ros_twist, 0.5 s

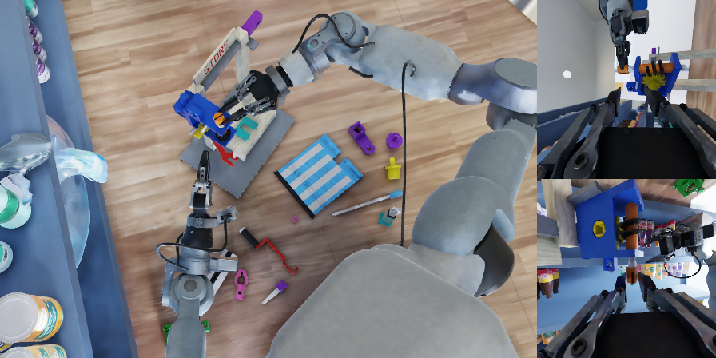R 474 -190 434, 24 95 -20, -97 24 -3, 20. L 451 -114 394, 59 -76 29, 23 -19 -95, 42. Camera 116 44 1433, 19 -20 -96, -72 -69 0

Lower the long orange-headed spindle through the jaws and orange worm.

right_twist: {linear: {x: 0.000, y: 0.000, z: -0.027}, angular: {x: 0.00, y: 0.00, z: 0.00}}
right_gripper: {position: 0.000}
left_twist: {linear: {x: 0.000, y: 0.000, z: 0.000}, angular: {x: 0.00, y: 0.00, z: 0.00}}
left_gripper: {position: 0.041}
